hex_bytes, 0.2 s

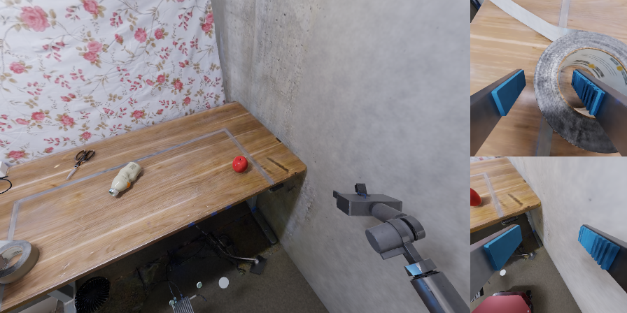R 396 646 465, 4 65 76, 100 -2 -3, 74. L -809 786 267, -38 79 49, 79 0 61, 61. Base. Head 0 45. Camera 831, 0 70 71, 100 0 0

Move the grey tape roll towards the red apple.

8008008008008008000007F880482A8008008002E2800800800800800
